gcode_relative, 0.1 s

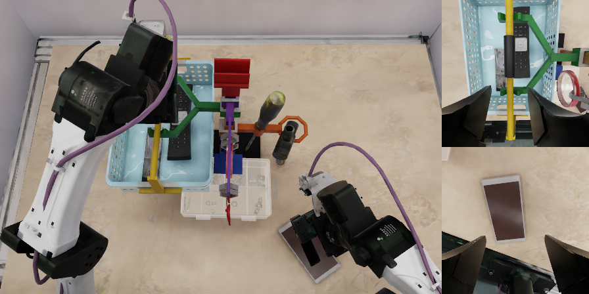R 164 -206 100, 34 18 -92, 46 -89 -1, 88. L 349 133 344, 59 -1 -81, -3 -100 0, 50. Camera -7 1 983, 40 2 -92, 0 -100 -2

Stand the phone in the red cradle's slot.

T1 G91 G1 X-3.1 Y0.5 Z-2.9 A-0.4 B0.7 C0.7 S88.6
T2 G91 G1 X0.0 Y0.0 Z0.0 A0.0 B0.0 C0.0 S50.2
